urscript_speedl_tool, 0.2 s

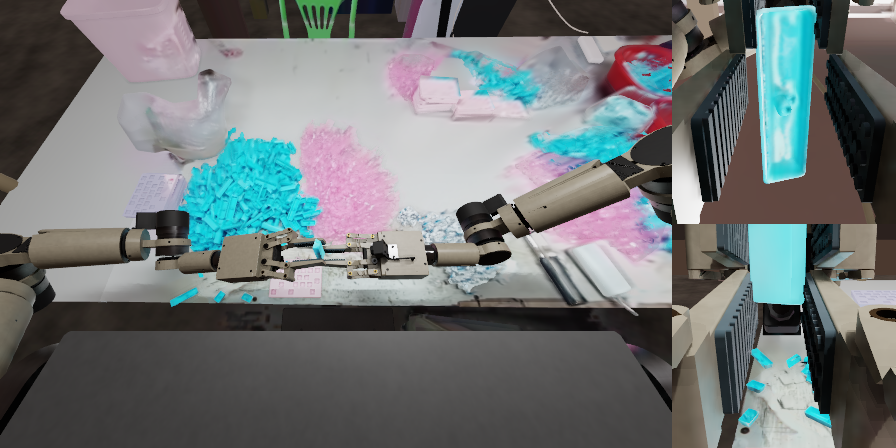R -26 409 119, -100 0 -1, -1 0 100, 16. L -36 383 120, 97 -25 1, -1 0 100, 30. Base. Head 0 66. Camera 640, -1 91 41, 100 1 0

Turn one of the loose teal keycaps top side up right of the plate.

speedl(in_tool([0.000, 0.000, 0.000, 0.00, 0.00, 0.00]), a=5) # right
rq_move(216) # right
speedl(in_tool([-0.058, -0.004, -0.043, 0.00, 0.00, 0.00]), a=5) # left
rq_move(149) # left
set_base([0.000, 0.000, 0.00])
set_head([0.00, 0.00])
